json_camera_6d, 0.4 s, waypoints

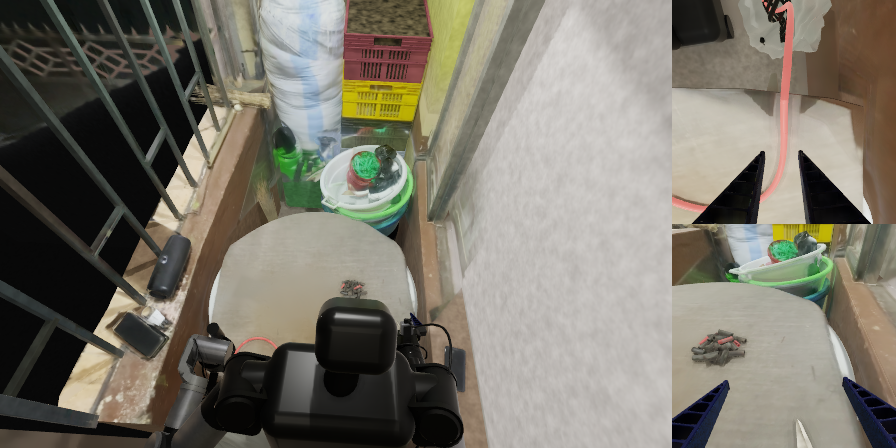R 231 346 1315, -11 -63 77, 99 -8 7, 103. L -392 513 1253, -9 57 82, -98 -19 3, 33. Camera 1384, 2 -57 -82
{"right": {"position": [0.231, 0.346, 1.315], "rotation": [-0.017, -0.775, -0.632, 0.994, -0.081, 0.072], "gripper": 0.103}, "left": {"position": [-0.392, 0.513, 1.253], "rotation": [-0.174, 0.797, -0.579, -0.981, -0.193, 0.030], "gripper": 0.033}}

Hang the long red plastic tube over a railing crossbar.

{"right": {"position": [0.231, 0.346, 1.315], "rotation": [-0.017, -0.775, -0.632, 0.994, -0.081, 0.072], "gripper": 0.103}, "left": {"position": [-0.396, 0.539, 1.289], "rotation": [-0.175, 0.797, -0.579, -0.981, -0.193, 0.031], "gripper": 0.028}}
